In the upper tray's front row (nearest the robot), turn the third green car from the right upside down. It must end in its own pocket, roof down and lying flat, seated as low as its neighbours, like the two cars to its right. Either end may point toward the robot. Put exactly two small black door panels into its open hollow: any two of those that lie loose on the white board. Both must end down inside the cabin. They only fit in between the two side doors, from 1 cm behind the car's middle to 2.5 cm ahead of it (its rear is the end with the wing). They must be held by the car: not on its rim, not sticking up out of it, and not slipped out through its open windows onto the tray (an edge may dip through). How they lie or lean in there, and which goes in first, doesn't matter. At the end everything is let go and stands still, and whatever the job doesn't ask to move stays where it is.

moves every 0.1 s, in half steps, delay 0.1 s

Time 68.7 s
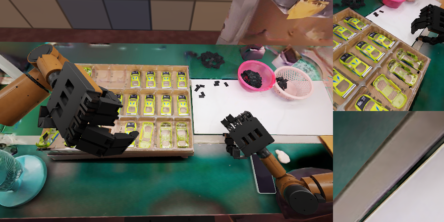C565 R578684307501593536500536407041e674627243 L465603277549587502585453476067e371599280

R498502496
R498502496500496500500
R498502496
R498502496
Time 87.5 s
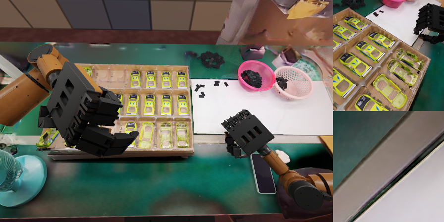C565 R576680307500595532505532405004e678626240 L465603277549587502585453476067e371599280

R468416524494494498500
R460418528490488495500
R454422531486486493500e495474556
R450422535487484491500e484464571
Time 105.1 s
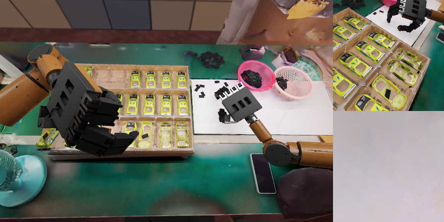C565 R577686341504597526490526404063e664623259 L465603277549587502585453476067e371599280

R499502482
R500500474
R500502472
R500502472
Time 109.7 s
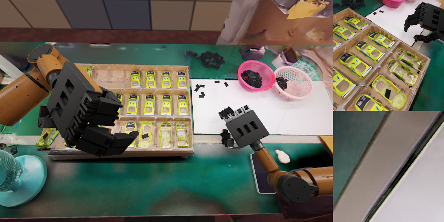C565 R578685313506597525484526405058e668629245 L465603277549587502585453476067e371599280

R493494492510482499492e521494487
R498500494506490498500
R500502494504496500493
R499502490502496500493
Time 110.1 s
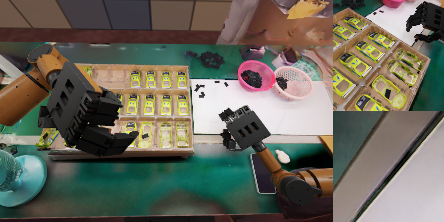C565 R577683312504595531492531405045e671628244 L465603277549587502585453476067e371599280

R497502490502494500500
R497502492
R499502492502496500500
R499502492
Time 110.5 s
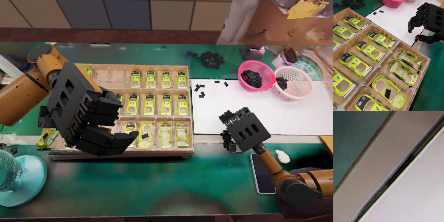C565 R576684311503595532495532406042e671628244 L465603277549587502585453476067e371599280

R498502494
R498500494502498500500
R498500494e505504486
R498502494502496500500e505504484
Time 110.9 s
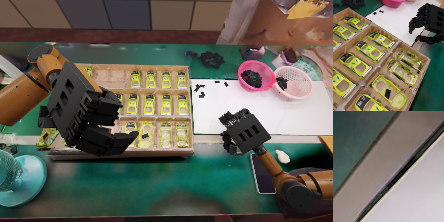C565 R576684309503594534496534406042e672628243 L465603277549587502585453476067e371599280

R498502494
R498502494
R498500494
R498500494500498500500
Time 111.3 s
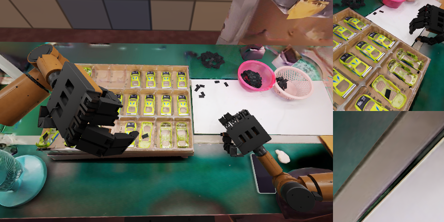C565 R576684308502594534497534406042e672629241 L465603277549587502585453476067e371599280

R498502494502496500500
R498502496
R498502496
R496500494500498500500
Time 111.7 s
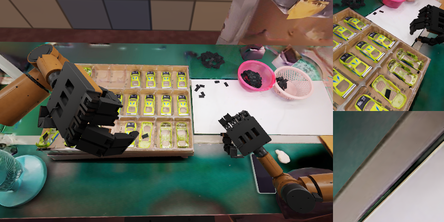C565 R575684308502594535499535406042e672629241 L465603277549587502585453476067e371599280

R498500496
hold
Re503504490
Re501504490
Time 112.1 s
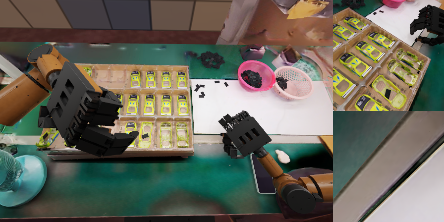C565 R575684307502593535500535407042e673629241 L465603277549587502585453476067e371599280

hold
hold
hold
hold
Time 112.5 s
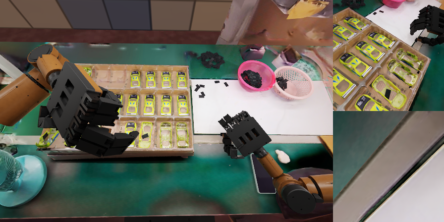C565 R575684307502594535500535406042e673629240 L465603277549587502585453476067e371599280

R494502494500494500500
R491504487500490500500
R493506488502492500500
R497510492
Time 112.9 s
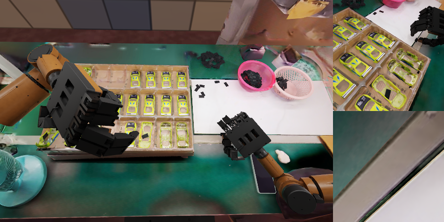C565 R574685305500593536504536407042e673629240 L465603277549587502585453476067e371599280

R498514496
R498508498
R500504500
R500506500
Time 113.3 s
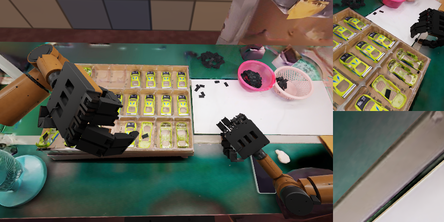C565 R574687305500593536505536407042e673629240 L465603277549587502585453476067e371599280

R500504504
R500502508
R500500506
R500500506
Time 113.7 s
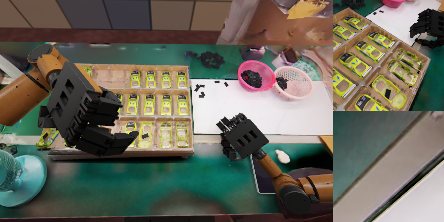C565 R574687305500593536505536407042e672629240 L465603277549587502585453476067e371599280

R500500506
R502500506
R502500506
R500500506
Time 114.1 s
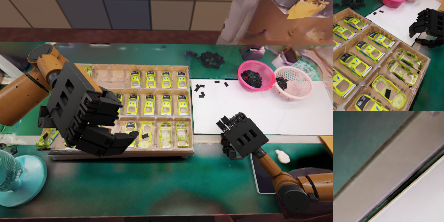C565 R574687307500593536505536407042e672629241 L465603277549587502585453476067e371599280

R500500504
R500500504
R500500504
R500500504
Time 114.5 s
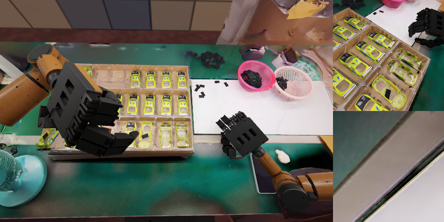C565 R574687307500593536505536407042e672629241 L465603277549587502585453476067e371599280

hold
R502502500498500500490
R502504500498500500490
R500504500e503502490
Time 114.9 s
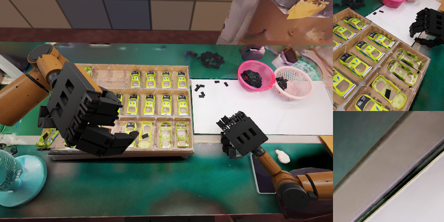C565 R574688308499594535505535407031e672629241 L465603277549587502585453476067e371599280

R500504498496500500500e503502490
R500504498494500500493
R500504498494500500493
R500504498
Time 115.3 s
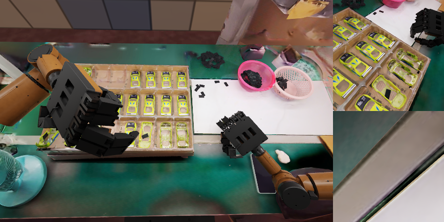C565 R574688307500594533505533406024e672629240 L465603277549587502585453476067e371599280

R500504498498500500495
R500504498498500500494
hold
hold
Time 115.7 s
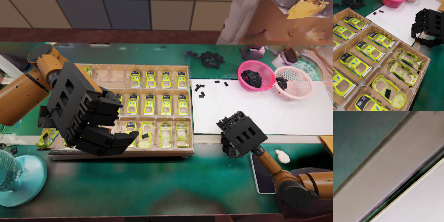C565 R574689307500595532505532405017e672629240 L465603277549587502585453476067e371599280

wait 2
R500502496500500500496
R500502496
R500502496
R500502496
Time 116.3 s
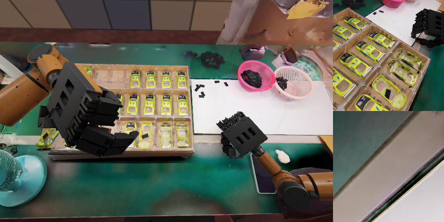C565 R574689307500595532505532405013e672629240 L465603277549587502585453476067e371599280

R500500496500500500495
R500500498500500500495
hold
R500500498
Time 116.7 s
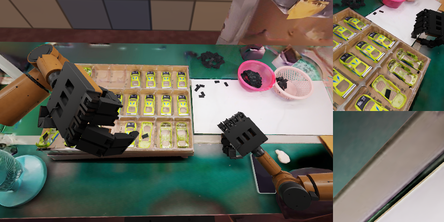C565 R574689307500595532505532405004e673629240 L465603277549587502585453476067e371599280

hold
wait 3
R500498500
R500494498
R500484500
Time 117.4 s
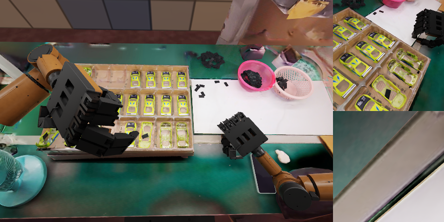C565 R574689306500595532505532405004e673629240 L465603277549587502585453476067e371599280

R500476502
R492448507
R483422515
R473414520496496500500
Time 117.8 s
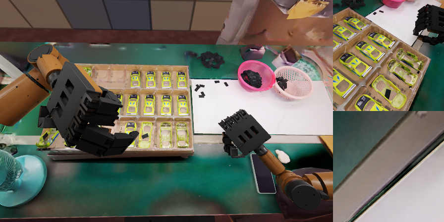C565 R573680307501595532505532405004e675627241 L465603277549587502585453476067e371599280

R467416522494492498500
R460418528490488495500e501478542
R452422531486486493500e492470560
R448422533486484493500
